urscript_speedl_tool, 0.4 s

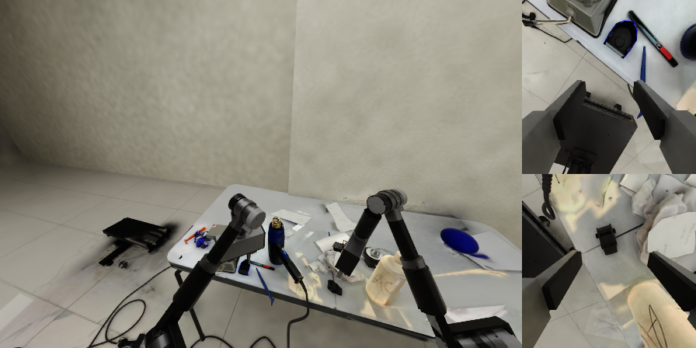R 265 567 404, -9 99 11, 66 -2 75, 55. L -84 564 428, -5 99 14, 92 -1 38, 40. Base. Camera 696, -1 44 90, 100 3 0

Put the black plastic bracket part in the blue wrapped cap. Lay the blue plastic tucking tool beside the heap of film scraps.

speedl(in_tool([0.053, -0.034, 0.095, 0.05, -0.51, -0.69]), a=5) # right
rq_move(86) # right
speedl(in_tool([-0.104, 0.159, 0.100, -0.04, 0.26, 0.15]), a=5) # left
rq_move(139) # left
set_base([0.000, 0.000, 0.000])
